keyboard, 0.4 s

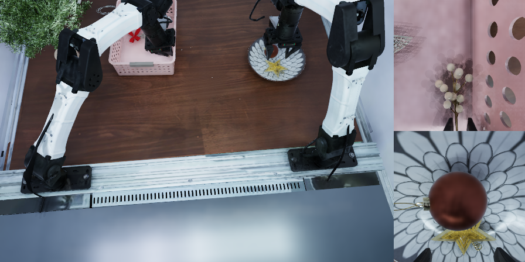R 259 779 604, -1 99 -15, 100 3 9, 57. L -109 825 653, 28 96 9, 96 -28 -3, 13. Camera 843, -1 92 39, 100 1 0

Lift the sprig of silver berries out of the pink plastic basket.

R> x1 L> x1
